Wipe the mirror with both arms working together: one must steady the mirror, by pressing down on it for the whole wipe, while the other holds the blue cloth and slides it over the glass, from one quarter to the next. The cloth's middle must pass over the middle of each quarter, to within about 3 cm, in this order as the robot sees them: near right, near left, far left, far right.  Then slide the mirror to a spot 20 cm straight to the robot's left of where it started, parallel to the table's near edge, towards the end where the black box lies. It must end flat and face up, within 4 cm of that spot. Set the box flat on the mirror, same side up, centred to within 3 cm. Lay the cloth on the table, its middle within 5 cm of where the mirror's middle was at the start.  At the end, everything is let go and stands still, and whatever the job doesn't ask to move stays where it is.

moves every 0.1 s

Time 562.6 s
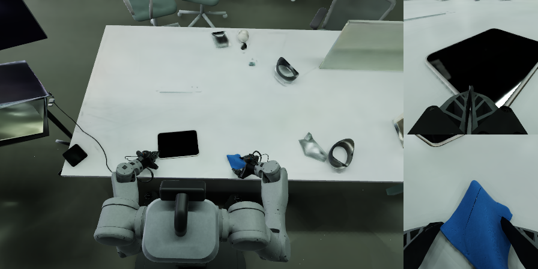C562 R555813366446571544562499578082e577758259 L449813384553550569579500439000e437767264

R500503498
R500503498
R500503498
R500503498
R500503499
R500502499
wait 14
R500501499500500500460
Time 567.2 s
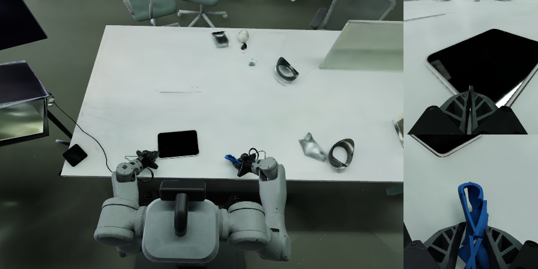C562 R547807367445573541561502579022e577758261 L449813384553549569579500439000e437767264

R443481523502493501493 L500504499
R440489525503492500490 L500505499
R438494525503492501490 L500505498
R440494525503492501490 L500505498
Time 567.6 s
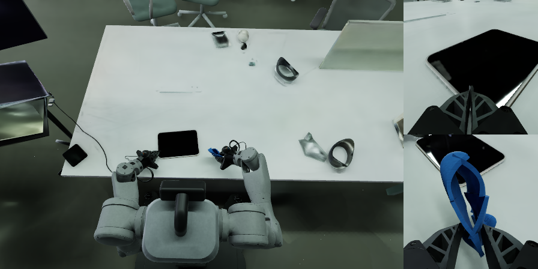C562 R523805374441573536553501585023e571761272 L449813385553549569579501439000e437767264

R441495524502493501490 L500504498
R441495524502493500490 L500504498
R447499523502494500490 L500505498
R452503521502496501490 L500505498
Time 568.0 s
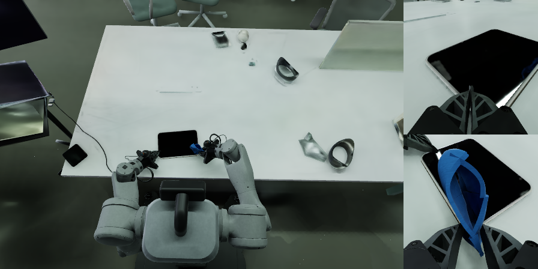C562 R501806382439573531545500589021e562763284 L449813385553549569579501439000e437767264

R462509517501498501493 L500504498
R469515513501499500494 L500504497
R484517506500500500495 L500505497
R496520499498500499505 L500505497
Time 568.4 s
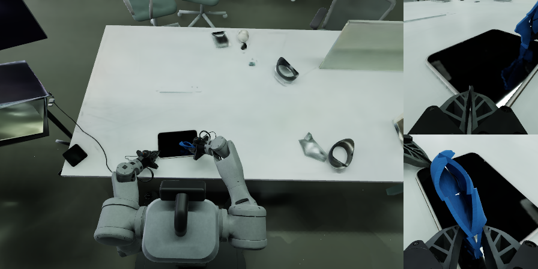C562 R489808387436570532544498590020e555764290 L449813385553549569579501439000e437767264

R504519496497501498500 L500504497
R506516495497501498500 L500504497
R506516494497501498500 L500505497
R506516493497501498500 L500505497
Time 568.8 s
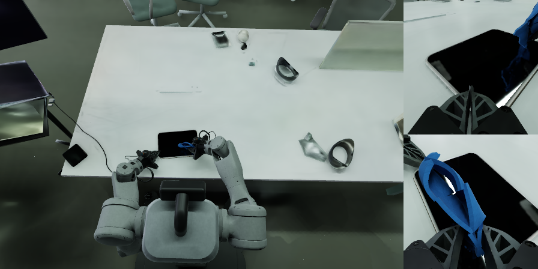C562 R488808388436569533544498590020e554764290 L449813385553549569579501439000e437767264

R500500500500500500500 L500500500500500500500
hold
hold
R501502499
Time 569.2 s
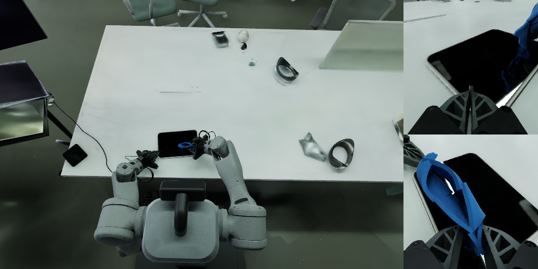C562 R488808388436569533544497590020e554764290 L449813385553549569579501439000e437767264

R501502499
R501502499
R501502499
R501502499
R501502499
R501502499
R501502499
R501502499
R501502499
R501502499
R501502499
R501502499
R501502499
R501502499
R501502499
R502502499
R502502499
R501502499
R502502499
R502502499
R502502499
R502502499
R502502499
R502502499
R502502499
R502502499
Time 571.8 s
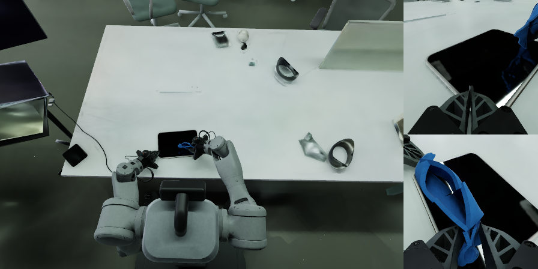C562 R488808388436569533544498590019e554764291 L449813385553549569579501439000e437767264

R502502499
R502502499
R502502499
R502502499
R502502499
R502502499
R502502499
R502502499
R502502499
R502502499
R502502499
R502502499
R502502499
R502502499
R502502499
R502502499
R502502499
R502502499
R502502499
R502502499
R502502499
R502502499
R502502499
R502502499
R502502499
R502502499
R502502499
R502502499
R502502499
R502502499
R502502499
R502502499
R502502499
R502502499
R502502499
R502502499
R502502499
R502502499
R502502499
R502502499
R502502499
R502502499
R502502499
R502502499
R502502499
R502502499
R502502499
R502502499
R502502499
R502502499
R502502499
R502502499
R500499501502496499500 L500501500
R498497502505492498500 L500502500
R496497505508488496500 L500503500
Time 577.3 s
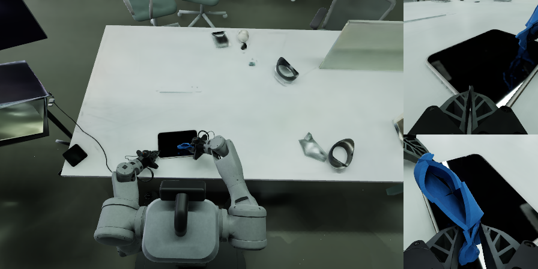C562 R487808388435569531536493593019e555763293 L449813385553549569579501439000e437767264

R495496507510485496500 L500504499
R495496509511482495500 L500504499
R495496511513480495500 L500504499
R494496512514478495500 L500504498
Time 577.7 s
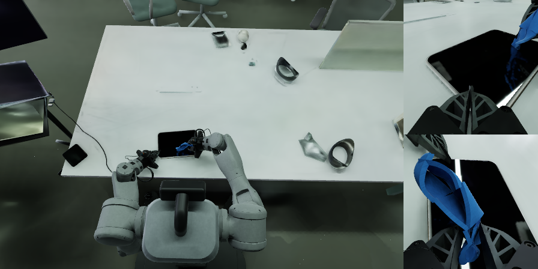C562 R484808390432569524509476597019e556760300 L449813385553548570579501439000e437767265

R493497512515477494500 L500504498
R493497513515477494500 L500504498
R493497512515477494500 L500504498
R494497512514477494500 L500504498
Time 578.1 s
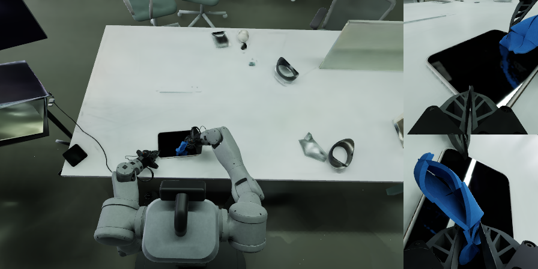C562 R481809393431571515474457586019e555754310 L449813385553548570579501439000e437767265

R494498511514478495500 L500504498
R495498511512481496500 L500504498
R495499510511484496500 L500504498
R497500509509487497500 L500504498
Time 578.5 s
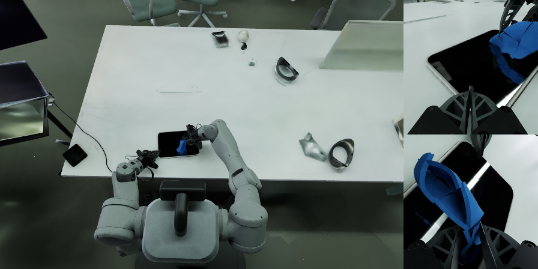C562 R479810397433573508450446568019e552748318 L449813385553548570579501439000e437767265

R497502507507489498500 L500504498
R499501505504495499500 L500504498
R501501502 L500504498
R502500500 L500504498
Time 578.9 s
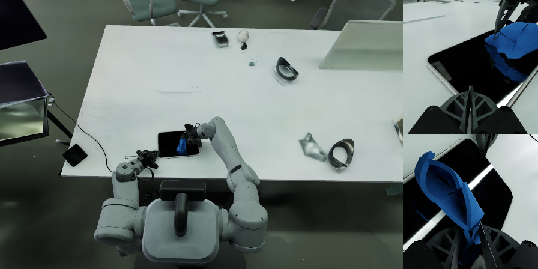C562 R478810398433574508445443561019e551746321 L449813385553548570579501439000e437767265

R502500500 L500504498
R502500500 L500504498
R502500500 L500504498
L500504498
L500504498
L500504498
L500504498
L500504498
L500504498
L500504498
R500498500500500499540 L500504498
R500495500500500500540 L500504498
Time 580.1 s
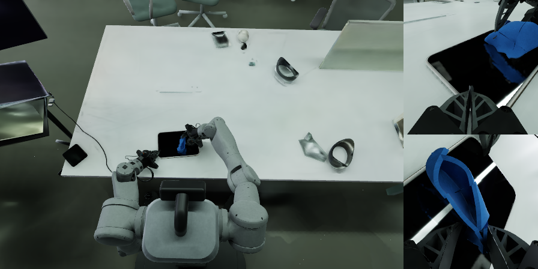C562 R479810398434574507444444562040e551746321 L449813385553548570579501439000e437767265

R498491503500500501540 L500504498
R500493505500500500532 L500504498
R502493510500500500520 L500504498
R504494512500500500508 L500504498
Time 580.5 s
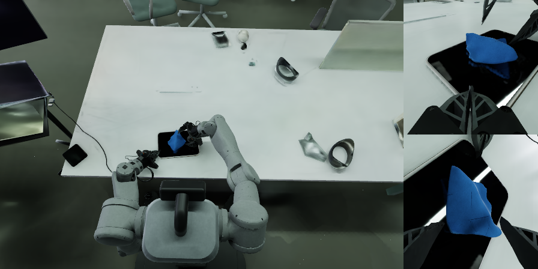C562 R479807400433574507444444561080e550745322 L449813385553548570579501439000e437767265

R506494515 L500504498
R504492517 L500504498
R501477512497507502500 L500504498
R497461507493514504500 L500504498
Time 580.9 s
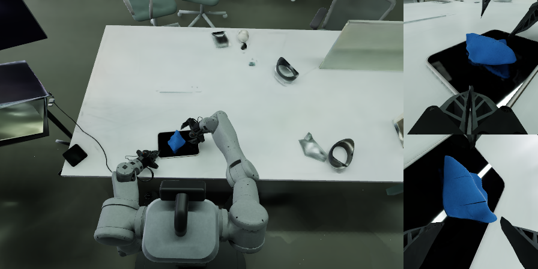C562 R482803404435575508449448568081e550743324 L449813385553548570579501439000e437767265

R497461498490522508500 L500504498
R501470491487528509500 L500504498
R505485483485530509500 L500504498
R504489483485530509500 L500504498
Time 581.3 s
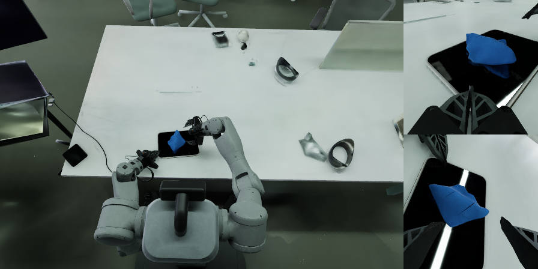C562 R484795400434572520487463592081e556752313 L449813385553548570579501439000e437767265

R505494482485531509500 L500504498
R505494483486531509500 L500504498
R507496482485531509500 L500504498
R507496483485531509500 L500504498
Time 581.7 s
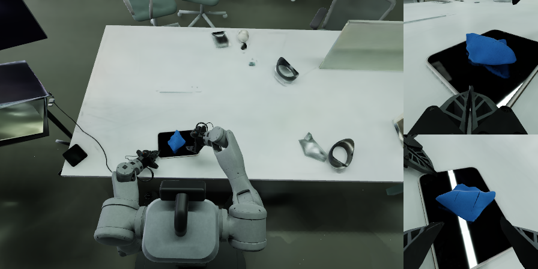C562 R489796392438572532533487593081e556761298 L449813385553548570579501439000e437767265

R505495487488526508500 L500504498
R504495489491521506500 L500504498
R502495497496511503500 L500504498
R499494501500503502500 L500504498
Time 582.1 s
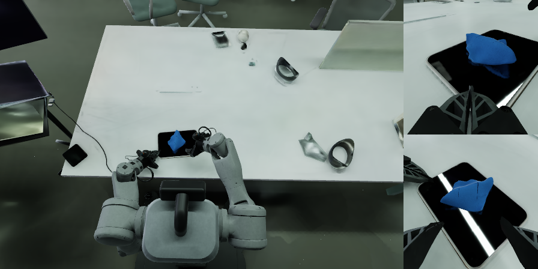C562 R490796387442573537555501584081e553765289 L449813385553548570579501439000e437767265

R499494504 L500504498
R499494504 L500504498
R498495503 L500504498
R498495504 L500504498
R499496503 L500504498
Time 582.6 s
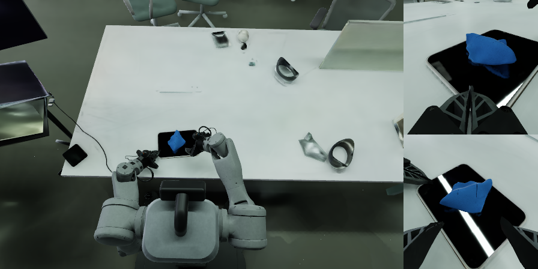C562 R490796388442572537555501583081e552765289 L449813385553548570579501439000e437767265

R500497502 L500504498
R500498502 L500504498
L500504498
L500504498
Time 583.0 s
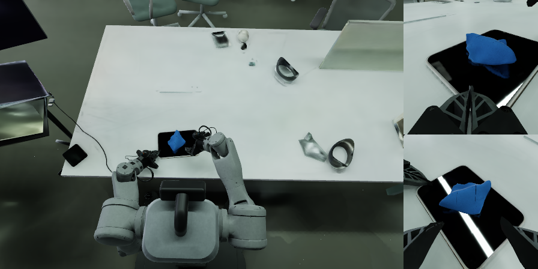C562 R490795388442572538555500583081e552765290 L449813385553548570579501439000e437767265

L500504498
L500504498
R499499500e500500500 L500504498
R495497502502499501500e500500501 L500504498
R489494505503499502500e499499503 L500504498
R484492507504499502500e498499505 L500504498
R479489509505498503500e497499506 L500504498
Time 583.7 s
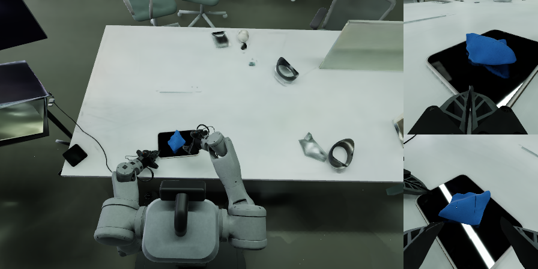C562 R485792391439568541554498584081e552764291 L449813385553548570579501439000e437767265

R474486510507498504500e497498507 L500504498
R470482511508499505500e497498508 L500504498
R466479511508498506500e496497509 L500504498
R464476512508499507500e495497511 L500504498
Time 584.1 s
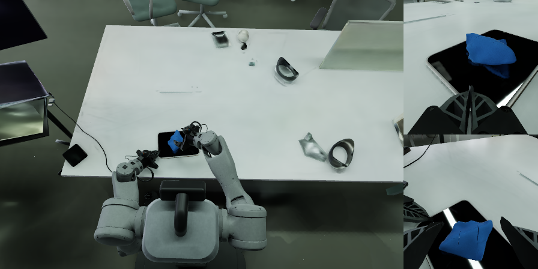C562 R473783396433557548554493584081e550763294 L449813385553548570579501439000e437767265

R462474513508500508500e495496512 L500504498
R460472511508500509500e494496512 L500504498
R461471511508501510500e494495513 L500504498
R462470510507502511500e494495513 L500504498
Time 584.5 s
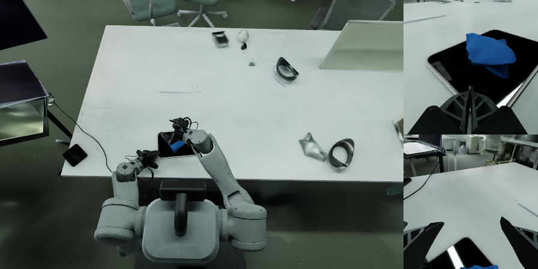C562 R457770401427540555557492582081e547761300 L449813385553548570579501439000e437767265

R463471509506504511500e494494514 L500504498
R465472509504505511500e494493515 L500504498
R467475507502506511500e493492516 L500504498
R471478508501507511500e493492515 L500504498
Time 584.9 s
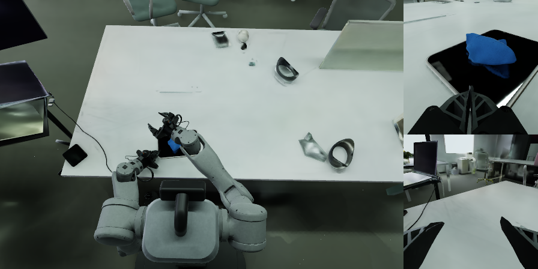C562 R444758405427524564565499576081e545759305 L449813385553548570579501439000e437767265

R475484506499508510500e493492515 L500504498
R480491507496509509500e493491515 L500504498
R483497506495510508500e493490515 L500504498
R488504506493512506500e493490515 L500504498
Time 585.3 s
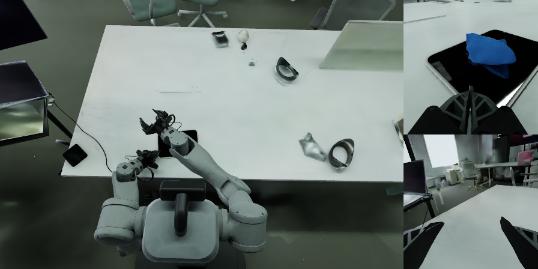C562 R437755409435519573576514564081e542755311 L449813385553548570579501439000e437767265

R492511504491512504500e493490514 L500504498
R496517503490512503500e493490514 L500504498
R502524501489513501500e494489513 L500504498
R506529499489514498500e494489513 L500504498
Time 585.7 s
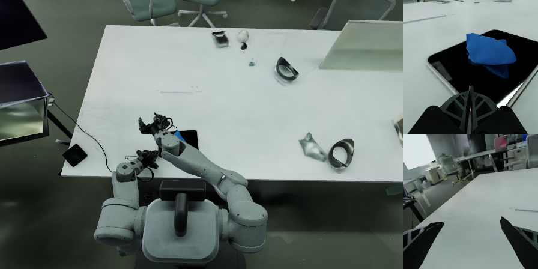C562 R438763410450529581586526544081e539751316 L449813385553548570579501439000e437767265

R510532497488514496500e493489512 L500504498
R513535494488514495500e493489511 L500504498
R518536492488514494500e494490510 L500504498
R521536489488514493500e495490510 L500504498
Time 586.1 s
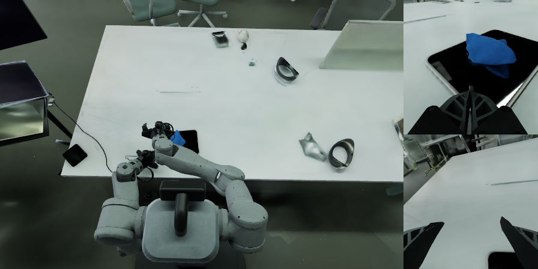C562 R445777408470548583595526519081e536747321 L449813385553548570579501439000e437767265

R525534487488514492500e495490509 L500504498
R526532485489513491500e496491508 L500504498
R526528485490512491500e496491507 L500504498
R526525485491510491500e496492507 L500504498
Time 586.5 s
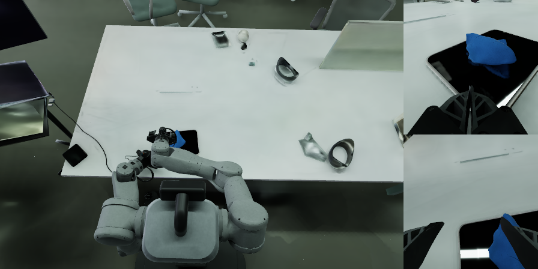C562 R456790402493563577599516496081e534743324 L449813385553548570579501439000e437767265

R526521485492509491500e497493506 L500504498
R524517486493509492500e497494505 L500504498
R520513487494508493500e496494504 L500504498
R516510490495506494500e497495503 L500504498
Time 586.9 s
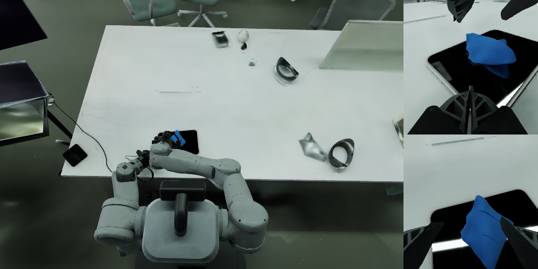C562 R465797396509571570598504483081e533741326 L449813385553548570579501439000e437767265

R512507493497504495500e499497502 L500504498
R507504496499502497500e500498501 L500504498
R503502498e501499501 L500504498
L500504498
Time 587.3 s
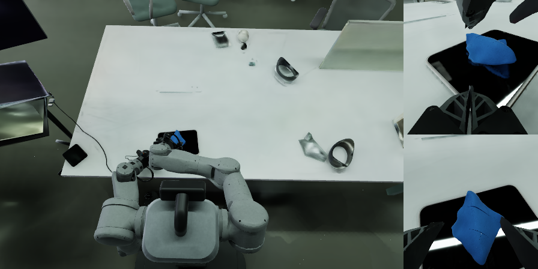C562 R468798394514572568598500480081e533740326 L449813385553548570579501439000e437767265

L500504498
L500504498
L500504498
L500504498
L500504498
L500504498
L500504498
L500504498
L500504498
L500504498
L500504498
L500504498
R501505505500502500500 L500504498
R501510510500504500500 L500504498
R502517514500505500500 L500504498
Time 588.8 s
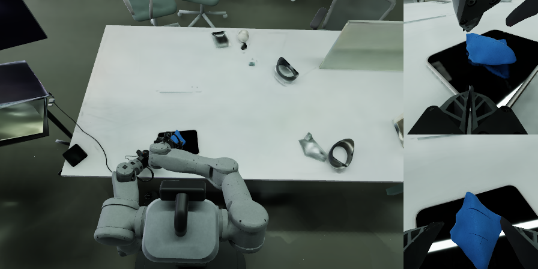C562 R468801397516572568597500477081e530740326 L449813385553548570579501439000e437767265

R503521515500505500500 L500504498
R504523511499503500500 L500504498
R503522507 L500504498
R502517503 L500504498
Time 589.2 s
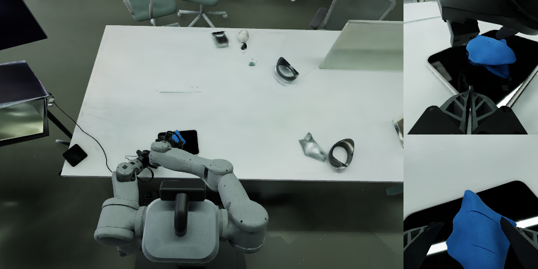C562 R469809401518572567596500474081e526740325 L449813385553548570579501439000e437767265

R501513501 L500504498
R500510500 L500504498
R501510499 L500504498
R501507498 L500504498
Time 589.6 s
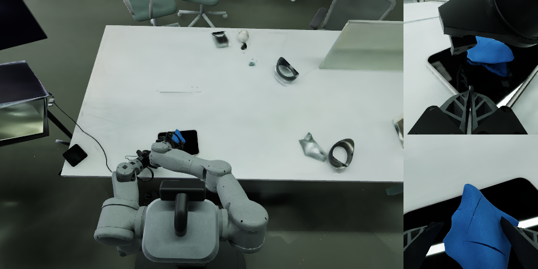C562 R469811402518572567596500474081e524741324 L449813385553548570579501439000e437767265

R501505498 L500504498
R500505498 L500504498
R500505498 L500504498
R501504497 L500504498
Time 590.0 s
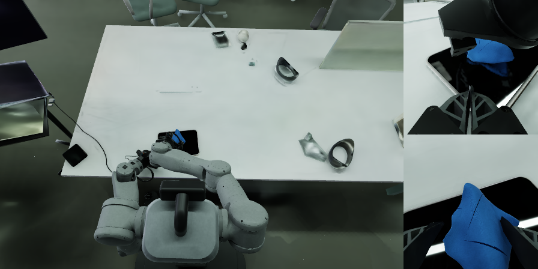C562 R469812402518572567596500474081e524741324 L449813385553548570579501439000e437767265

R501504498 L500504498
R501503498 L500504498
R501503498 L500504498
R501503498 L500504498
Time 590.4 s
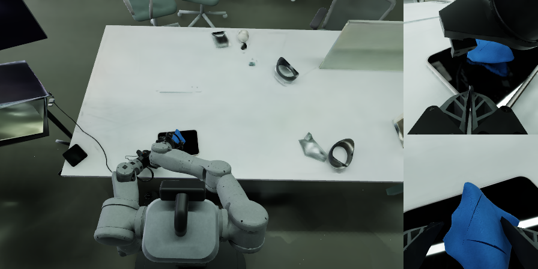C562 R469812402518572567597500474081e524741324 L449813385553548570579501439000e437767265

R501503498 L500504498
R501503498 L500504498
R501503498 L500504498
R501503498 L500504498
R501503498 L500504498
R501503498 L500504498
R501503498 L500504498
R501503498500500500460 L500504498
R501503498500500500460 L500504498
R499503498499500500460 L500504498
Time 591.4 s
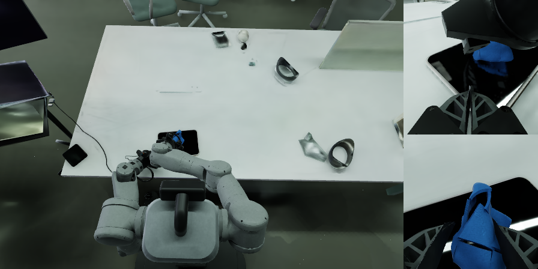C562 R469812402519571568596500473046e524741324 L449813385553548570579501439000e437767265

R498503497499500500468 L500504498
R498502497499500500481 L500504498
R498502497499500500482 L500504498
R499502498499500500482 L500504498
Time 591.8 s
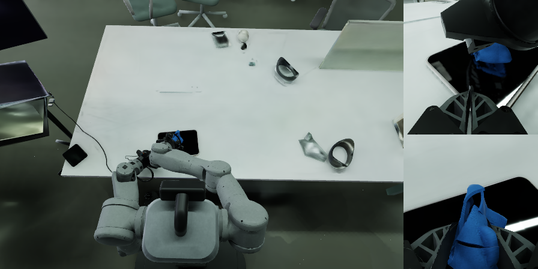C562 R469812402519571568596500473038e524741323 L449813385553548570579501439000e437767265

R499502498 L500504498
R499502498 L500504498
R499502498 L500504498
R499502498 L500504498
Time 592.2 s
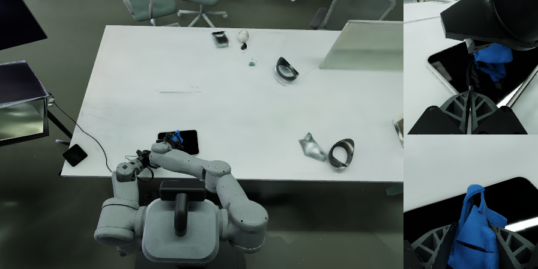C562 R469812402519571568596500473038e525741324 L449813385553548570579501439000e437767265

R499502498 L500504498
R499502498 L500504498
R499502498 L500504498
R499502498 L500504498
R499502498 L500504498
R499502498 L500504498
R499502498 L500504498
R499502498 L500504498
R499502498 L500504498
R499502498 L500504498
R504490494499492500490 L500504498
R509479491499484500490 L500504498
R513479492501477501490 L500504498
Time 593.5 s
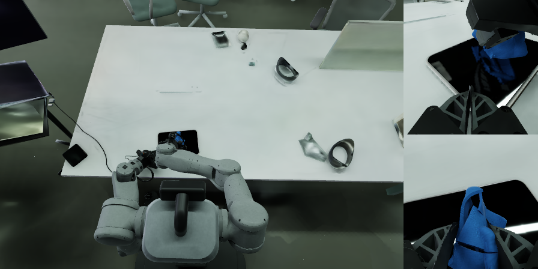C562 R472809399509573568599499488036e537741325 L449813385553548570579501439000e437767265

R509484492501471501484 L500504498
R512492490501469500484 L500504498
R511493492502470500485 L500504498
R512495491502470500490 L500504498
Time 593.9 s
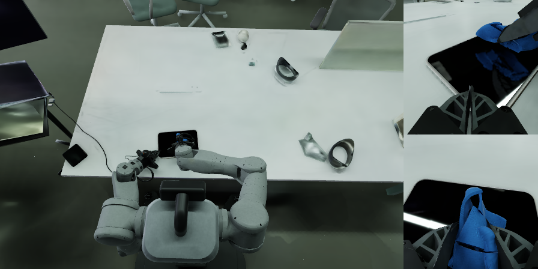C562 R476807395478573565595501532036e562736326 L449813385553548570579501439000e437767265

R513495492501471500490 L500504498
R515495492501471500490 L500504498
R514494493502470500490 L500504498
R516496493502471499490 L500504498
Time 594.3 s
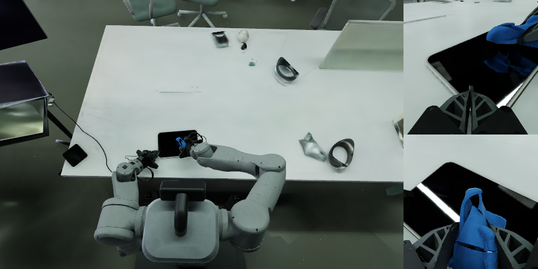C562 R481807390451572549572502569036e577726325 L449813385553548570579501439000e437767265

R516497494502471499490 L500504498
R518504495501475499490 L500504498
R520510495501479499490 L500504498
R513513498501489499490 L500504498
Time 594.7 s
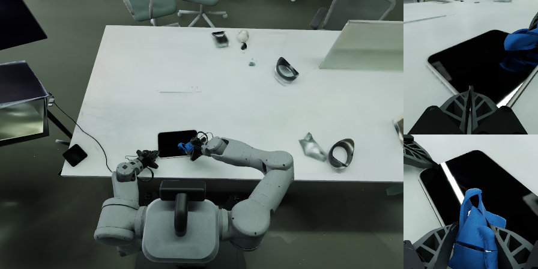C562 R487810386437572530545502589036e582719325 L449813385553548570579501439000e437767265

R508513503502498499490 L500504498
R500506501 L500504498
R501504499 L500504498
R502503499 L500504498
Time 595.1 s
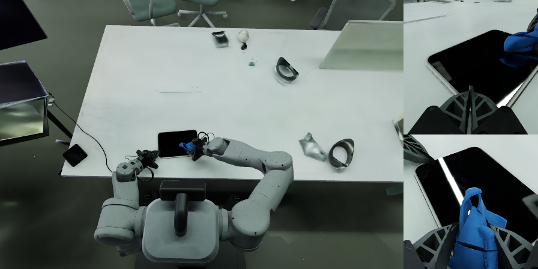C562 R487811387437571531544500590036e581720325 L449813385553548570579501439000e437767265

R502503499 L500504498
R501503499 L500504498
R501503499 L500504498
R501503499 L500504498
R502502499 L500504498
R502502499 L500504498
R501502498 L500504498
R501502498 L500504498
R501502499 L500504498
R502502499 L500504498
R487502497 L500504498
R473502496 L500504498
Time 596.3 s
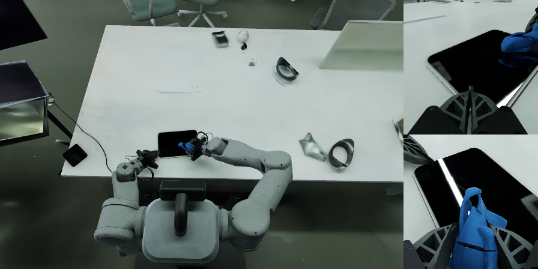C562 R484811387437571532545499589036e579720326 L449813385553548570579501439000e437767265

R463503494 L500504498
R464504494 L500504498
R465504493 L500504498
R466504493 L500504498
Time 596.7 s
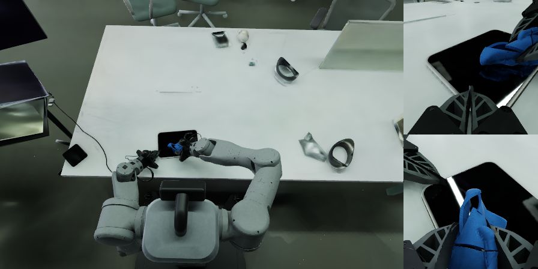C562 R469811386437571532545499590035e570724330 L449813385553548570579501439000e437767265

R465504493 L500504498
R465504493 L500504498
R478504509 L500504498
R491505525 L500504498
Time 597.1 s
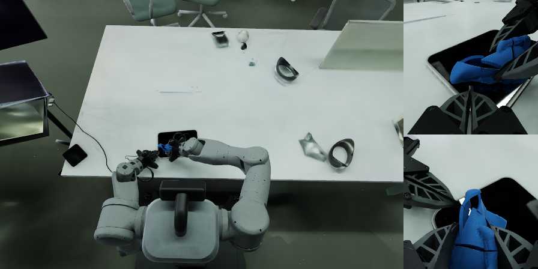C562 R457811386436571530543501590035e560726333 L449813385553548570579501439000e437767265

R501504537 L500504498
R504504541 L500504498
R504503542 L500504498
R504503542500502498490 L500504498
